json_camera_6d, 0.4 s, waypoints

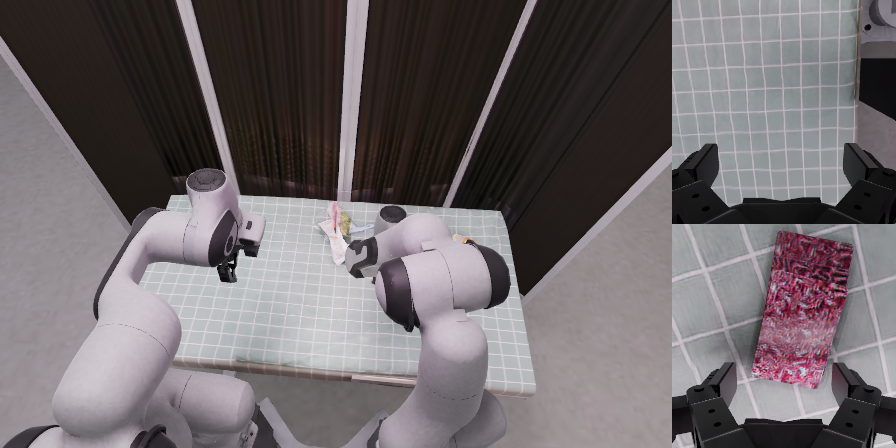R 146 159 1337, -1 57 82, -36 77 -53, 66. L -246 98 1029, -3 55 84, -13 83 -55, 85. Camera 1227, 3 -56 -83
{"right": {"position": [0.146, 0.159, 1.337], "rotation": [0.933, 0.299, -0.200, -0.360, 0.767, -0.532], "gripper": 0.066}, "left": {"position": [-0.246, 0.098, 1.029], "rotation": [0.991, 0.122, -0.048, -0.128, 0.827, -0.548], "gripper": 0.085}}

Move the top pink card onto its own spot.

{"right": {"position": [0.130, 0.155, 1.341], "rotation": [0.852, 0.447, -0.272, -0.522, 0.692, -0.499], "gripper": 0.066}, "left": {"position": [-0.247, 0.098, 1.029], "rotation": [0.991, 0.122, -0.048, -0.128, 0.826, -0.548], "gripper": 0.085}}
